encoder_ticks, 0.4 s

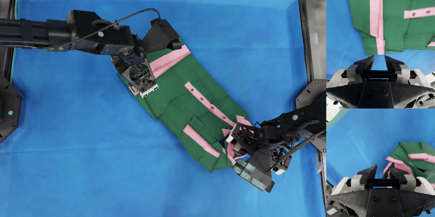R joints 17 -5 57 26 26 -62, -114 -223 30, -25 17 -95, 55 84 1, 34. L joints 14 17 13 -4 57 -21, 86 66 69, -4 -5 -100, -80 -59 6, 33. Camera -156 13 792, 22 -3 -98, 1 -100 3
2246,1994,2692,2345,2347,1342,34,2203,2244,2200,2005,2697,1810,33

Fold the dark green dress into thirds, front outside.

2276,1865,2666,2231,2483,1522,34,2187,2268,2175,2036,2711,1796,34
